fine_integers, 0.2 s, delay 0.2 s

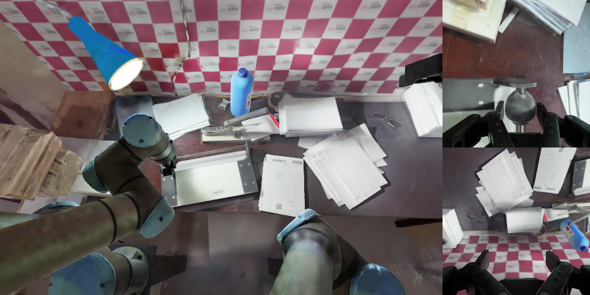R 370 -367 428, 48 -1 -88, 1 100 -1, 88. L 360 203 45, 19 4 -98, 96 20 20, 53. Camera 71 -4 748, 43 4 -90, 4 -100 -3
37043,-36711,42835,173,26442,-145,8759,35964,20344,4529,18980,23389,2345,5344

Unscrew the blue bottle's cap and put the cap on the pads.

37043,-36711,42837,173,26442,-145,8760,35760,20188,5714,18986,23391,2346,7214
